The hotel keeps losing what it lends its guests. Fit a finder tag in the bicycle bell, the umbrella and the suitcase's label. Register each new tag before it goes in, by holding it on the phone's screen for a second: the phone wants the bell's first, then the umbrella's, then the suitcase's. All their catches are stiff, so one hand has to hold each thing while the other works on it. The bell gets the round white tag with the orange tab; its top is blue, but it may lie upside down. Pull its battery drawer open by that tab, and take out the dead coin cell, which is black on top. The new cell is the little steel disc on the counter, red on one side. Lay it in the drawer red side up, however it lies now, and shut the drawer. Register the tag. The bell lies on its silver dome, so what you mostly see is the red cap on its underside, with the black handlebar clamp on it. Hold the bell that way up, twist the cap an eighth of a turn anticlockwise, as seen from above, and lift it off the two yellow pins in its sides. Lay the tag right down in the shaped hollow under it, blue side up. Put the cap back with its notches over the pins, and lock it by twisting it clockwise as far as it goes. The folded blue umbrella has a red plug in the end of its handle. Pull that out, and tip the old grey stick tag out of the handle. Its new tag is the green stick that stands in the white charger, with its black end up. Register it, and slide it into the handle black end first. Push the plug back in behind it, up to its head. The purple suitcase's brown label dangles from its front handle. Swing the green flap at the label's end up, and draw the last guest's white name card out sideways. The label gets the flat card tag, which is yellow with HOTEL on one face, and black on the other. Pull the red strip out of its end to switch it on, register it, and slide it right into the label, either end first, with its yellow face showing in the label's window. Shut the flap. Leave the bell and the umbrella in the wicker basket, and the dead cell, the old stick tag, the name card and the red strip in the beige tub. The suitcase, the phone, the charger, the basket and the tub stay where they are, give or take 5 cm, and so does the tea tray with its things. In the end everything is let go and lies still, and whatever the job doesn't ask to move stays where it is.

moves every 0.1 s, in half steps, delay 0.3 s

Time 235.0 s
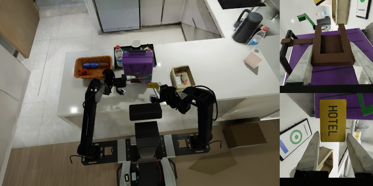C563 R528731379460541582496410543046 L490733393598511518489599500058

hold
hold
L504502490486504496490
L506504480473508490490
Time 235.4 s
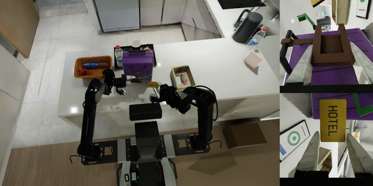C563 R528730379459539582498409542046 L490733393598511518489599500058

L507504478470510488490
L506500483473508490490
L505500489484504495490
L502500489484504495490
L503500488481506493490
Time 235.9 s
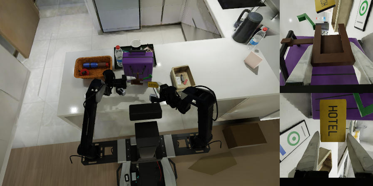C563 R528730379459539582498409542046 L491733389599507511495598483058

L503500488483504494490
L503498488483504494490
L504498486479506492490
L504500490485504493490
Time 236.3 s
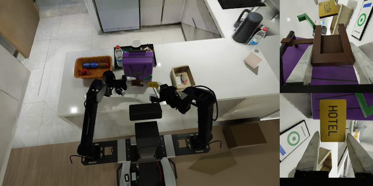C563 R528730379459539582498409542046 L492733387600504506498596470058

hold
hold
hold
hold
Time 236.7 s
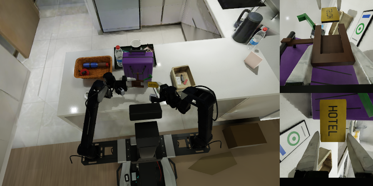C563 R528730379459539582498409542046 L493732385600500503502592460058

R490498501
R484496499
R481496500
R487498501
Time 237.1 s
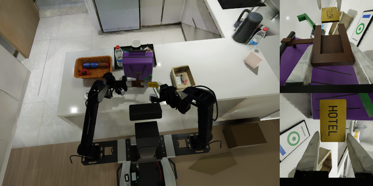C563 R527730379459539582498409542046 L493732385600499503502592460058

R489500502
R487500501
R484500499
R488498500
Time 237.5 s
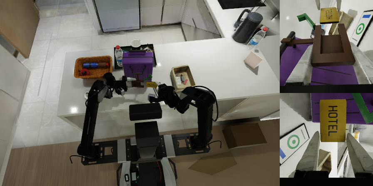C563 R525729379458539582498409542046 L493732385600499503502592460058

R493500500
hold
hold
hold
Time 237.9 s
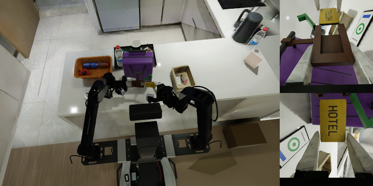C563 R522729379458539582498409542046 L493732385600499503502592460058

hold
R496502502
R493502503
R494502501
hold
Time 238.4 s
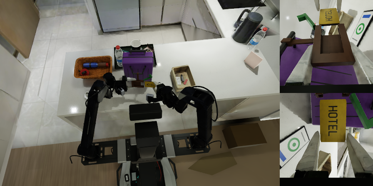C563 R522729379459539582498409542046 L493732385600499503502592460058

hold
hold
hold
R494500501
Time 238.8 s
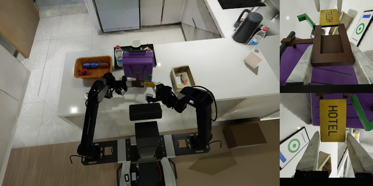C563 R521729379459539582498409542046 L493732385600499503502592460058

R489500502501498498490
R485500505
R485500505
R476502504
R469502504
R474500500
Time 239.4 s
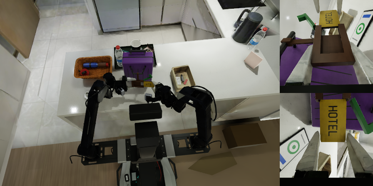C563 R520729380459539582497409542046 L493732385600499504502592460058

R481500500
R483500501
R479500499
R487500499
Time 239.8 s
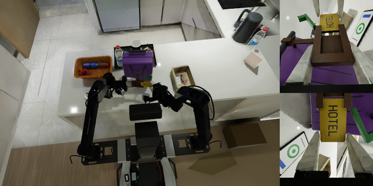C563 R516730381459539582496409542045 L492732385600499504502592460058

R487500499
R484500499
R481500500
R486500500
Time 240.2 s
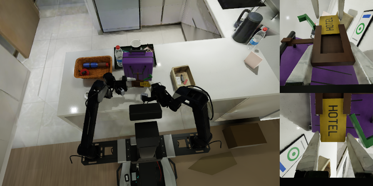C563 R514730381459539583497409541045 L492732385600499503502592460058

R488500500
R494500498
R494500498
R494500498
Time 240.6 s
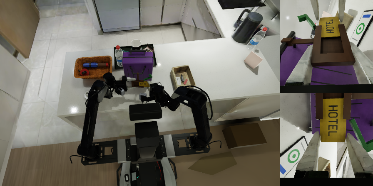C563 R512730381460539583496409541045 L492732385600499503502592460058

R496500500
R497500498
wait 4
R498498499500498500514
R498500499500500500509
R498500499500500500507
R507500504
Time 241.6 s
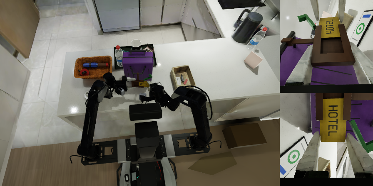C563 R512730381459539582496409541046 L492732385600499503502592460058

R508500505
R507500504
R523494491
R541486481
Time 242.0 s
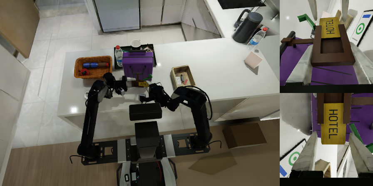C563 R510730380457539582496409542054 L492732385600499503502592460058

R546488480490500508500
R540492482480498516500
R528496494462494530492
R519498503450492542492
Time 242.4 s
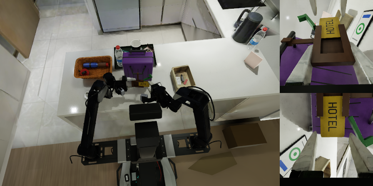C563 R514729379457539582498409542054 L492732385600499503502592460058

R520496513446492544489
R519494515445492546493
R522500514442492546490
R522502514442492546493
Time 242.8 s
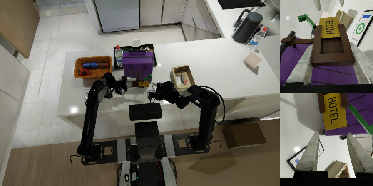C563 R518729376442549565514427567045 L492732385600499503502592460058

R522506514442492546492
R520508513442492546495
R519506515443492545500
R518504513443492545500
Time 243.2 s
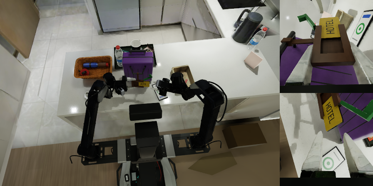C563 R520728377421546540526467591033 L492732385600499503502592460058

R518502513449492543500
R516504512453492541500
R509508508466494528500
R500512504480496516500
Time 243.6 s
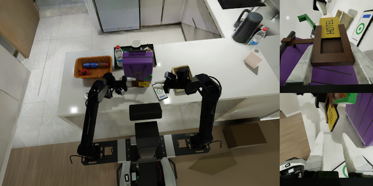C563 R523727378406529518523515596030 L492732385600499503502592460058

R487506501492498509500
R478502501
R483502497
R493502496
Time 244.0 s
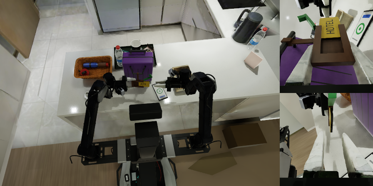C563 R524728380402515510515539591030 L492732385600499503502592460058

hold
hold
hold
R485506502
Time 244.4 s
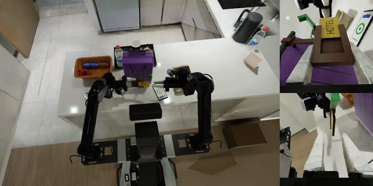C563 R521728380401514509514539591030 L492732385600499503502592460058

R472510506500498500500
R473510502
R477506502
R479502503
R479502503
R482504503
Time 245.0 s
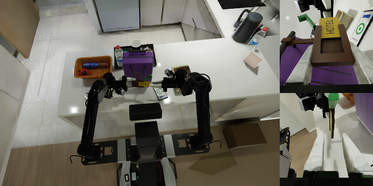C563 R518730381401514508513540591030 L492732385600499503502592460058

R485502502
R483502501
R483502501
R487502501
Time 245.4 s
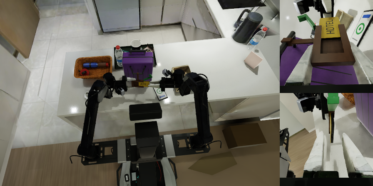C563 R514731381401514508513540591030 L492732385600499503502592460058

R493500500501500498470
R497498501501500498470
R498498499500500500483
R501498503500500500495
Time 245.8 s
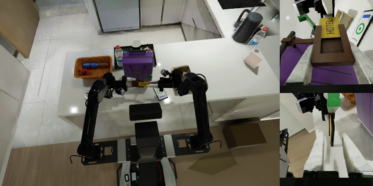C563 R512731381401514508513540591023 L492732385600499503502592460058

R501500503500500500495
R499500502502500501495
hold
hold
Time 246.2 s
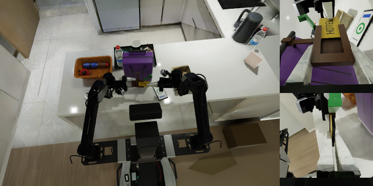C563 R512731381401514508513540591005 L492732385600499504502592460058

hold
hold
R489500502
R479500503
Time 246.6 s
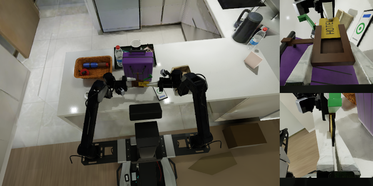C563 R511731381401514508513539591005 L492732385600499504502592460058

R471502505
R469502504
R479500503
R483500504
R483502504
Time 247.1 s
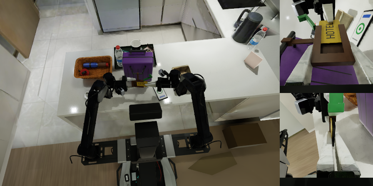C563 R508731381401514508513539591005 L492732385600499503502592460058

R481502504
R486500503
R489502502
R486502503
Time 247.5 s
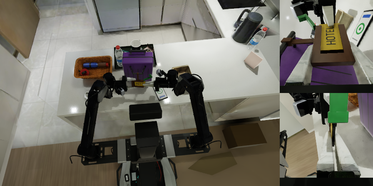C563 R504732382401514508513539591005 L492732385600499503502592460058

R483502504
R486502503
R493502503
R493502503
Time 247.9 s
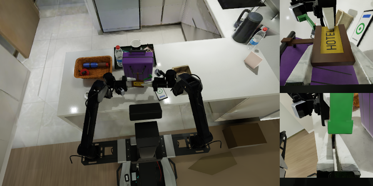C563 R502732382401514508513539591005 L492732385600499503502592460058

R494502501
R494502501
R493502503
R494502501
R494502501
R494502501
R494502501
R493502503
R493502503
R494502501
R494502501
R493502503498502499525
R494502501498502499525
R496500500498500499519
R499502497
hold
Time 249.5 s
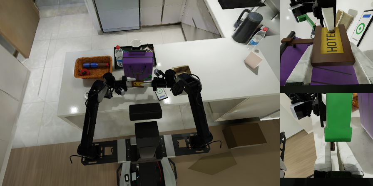C563 R501732383401514509514539591018 L492732385600499503502592460058

hold
hold
R527496498
R553492495
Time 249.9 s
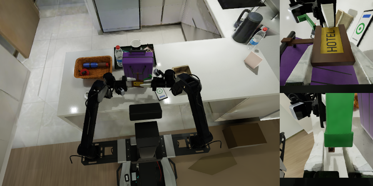C563 R501732383401514509514539591029 L492732385600499503502592460058

R576474503501500498500
R588458511502500494500
R579434517499500490500
R569418522498498489500
R559410526499498490500
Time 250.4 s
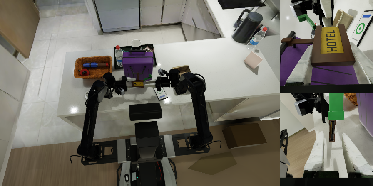C563 R510730382401516507513539591029 L492732385600499503502592460058

R559412526499496487500
R542434520496498491500
R529452518497500493500
R508476510
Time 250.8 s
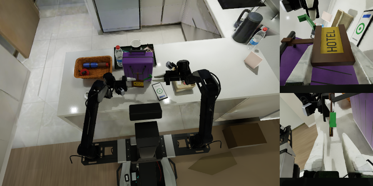C563 R522717385403523505514539591029 L492732385600499503502592460058

R492494502
R486504496498498499500
R486508496
R494506498
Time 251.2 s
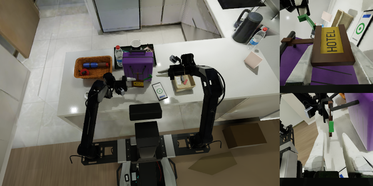C563 R527710388404527504515539591029 L492732385600499503502592460058

R497504501
hold
hold
R485506502502500501500
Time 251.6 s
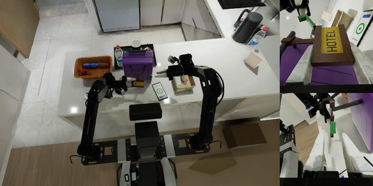C563 R525711387404527503514540590029 L492732385600499503502592460058

R472508506502502504500
R473510502
R479512499
R481510500
R481508500502500501500
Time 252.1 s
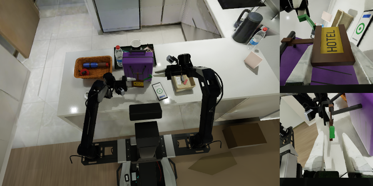C563 R521711388403525504514540591029 L492732385600499503502592460058

R484506499
R487508499
R486508500
R484508499
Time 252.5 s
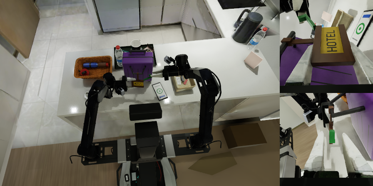C563 R518712388403525505514539591029 L492732385600499503502592460058

R489506498
R497504498500498500493
R500502500500500500493
R500502500500500500486
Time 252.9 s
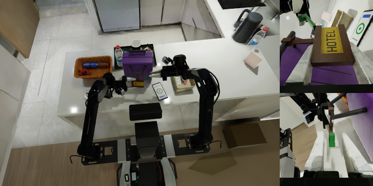C563 R515713388403524505514539591029 L492732385600499503502592460058

R500502500500500500486
R500500500500500500489
R500500500500500500492
R500502500500500500493
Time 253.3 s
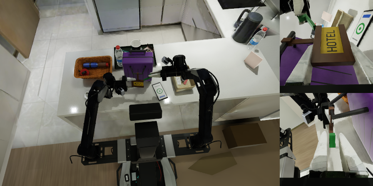C563 R515713388403525504514539591016 L492732385600499503502592460058

R502502501500500500495
R500502500500500500495
hold
hold
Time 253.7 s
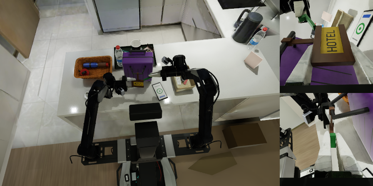C563 R515713388403524504513539591010 L492732385600499503502592460058

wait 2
R513514494499500497491
R527526487500498493491
R528542478496496491491
R526556474490498489491
R511560471490498489491
R500564469490496489490
R489568472490496486490
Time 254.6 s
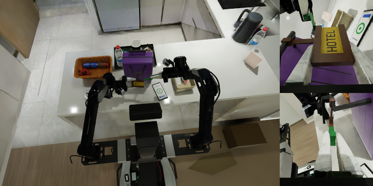C563 R518716386404527503513535593010 L492732385600499504502592460058

R479572473490496486490
R467564477494496487491
R463552484498496489491
R468534491499496490491
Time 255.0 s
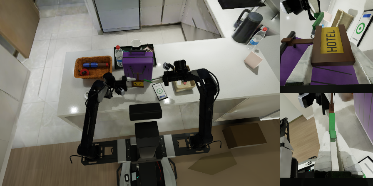C563 R519724383405532501513537592010 L492732385600499504502592460058

R470520495500496493491
R475514498
R475510498502498497491
R483506501
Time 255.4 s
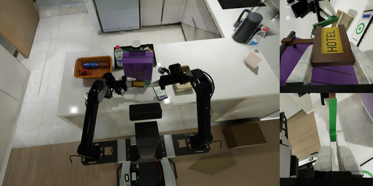C563 R514733380407538498514540591010 L492732385600499503502592460058

R482504503502498497491
R480504502
R477504502500498496491
R479504503
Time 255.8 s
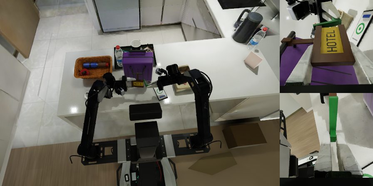C563 R512735379408540496514540591010 L492732385600499503502592460058

R483500504
R489498502
R493496503
R493496503
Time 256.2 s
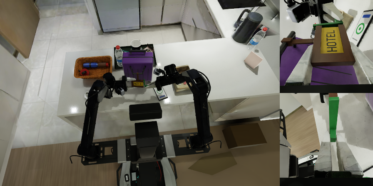C563 R509736379409541495513540591010 L492732385600499503502592460058

R495496504
R495496504
R495496504
R496496502
R498496503
R498494503
R498494503
R499496502
R499496502
R501496503
R501496503
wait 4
R499498502502500501523
R499498502502500501523
R500500500500500500518
R505510489494500498500
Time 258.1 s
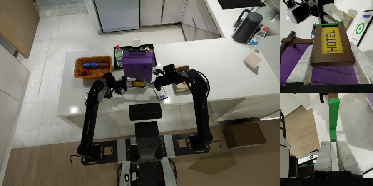C563 R508737379409542495514540591012 L492732385600499503502592460058

R505512489494500498500
R503510492
R502506497
R501504498
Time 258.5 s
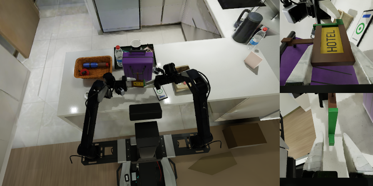C563 R508735381409541497514537592032 L492732385600499503502592460058

hold
R516490501500500500510
R533476504500500500510
R548460507502502501522 L499502509515496502490
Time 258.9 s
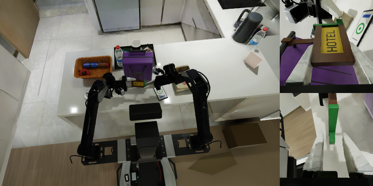C563 R508735380409541496514538591032 L492732385600499503502592460058

R557446510504502500517 L500502519528490504490
R557446508503502499512 L501502522531490503490
R554450508 L501502522531490503490
R540462509 L499502523534488503490
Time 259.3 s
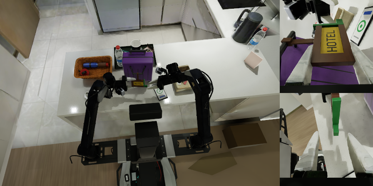C563 R514732379409542495514539591052 L492733386600500506502594466058

R528472508 L497502524534488503490
R513484506 L495502523531488503490
R503490502 L496500521528490504490
R499492502 L496500514517494503529
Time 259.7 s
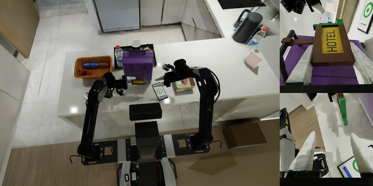C563 R523725380410543496515539591060 L492733390599501514501599487058

R499494502 L498500506506498502529
R499494502 L498500503503500499524
R501494503 L491492506506498499506
R500494500 L489488507506498499500
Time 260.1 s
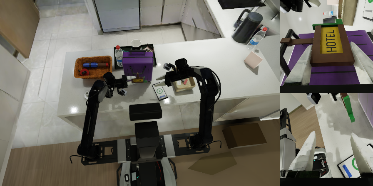C563 R524724380410543496515539591060 L492734393598501518499600500070

R500496500 L489486507507498500500
L492490505
L494494506
L496496502
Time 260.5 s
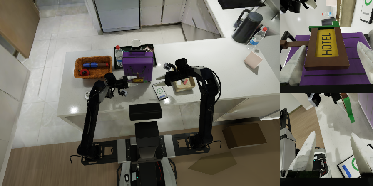C563 R524723380409542497515539591060 L493735393598501518499600499085

L476498497
L458498492
L463498495
L467500496
